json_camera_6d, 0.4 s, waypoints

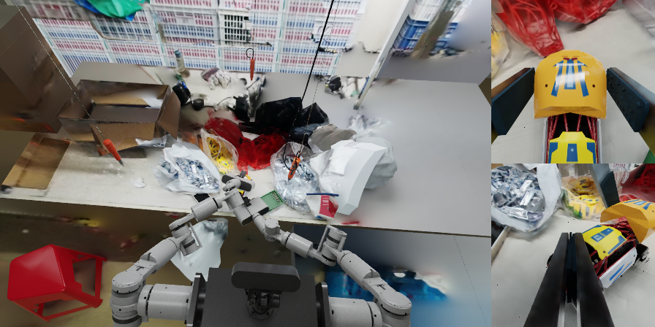R -40 169 1472, -50 -52 69, 85 -42 30, 0. L -4 89 1518, 23 -5 97, 93 32 -20, 63. Camera 1376, 2 -56 -83
{"right": {"position": [-0.040, 0.169, 1.472], "rotation": [-0.135, -0.738, -0.661, 0.855, -0.424, 0.299], "gripper": 0.000}, "left": {"position": [-0.004, 0.089, 1.518], "rotation": [0.300, -0.946, -0.123, 0.926, 0.319, -0.201], "gripper": 0.063}}

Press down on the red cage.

{"right": {"position": [-0.040, 0.170, 1.472], "rotation": [-0.134, -0.739, -0.661, 0.855, -0.423, 0.299], "gripper": 0.000}, "left": {"position": [-0.004, 0.090, 1.520], "rotation": [0.297, -0.947, -0.123, 0.926, 0.317, -0.204], "gripper": 0.059}}
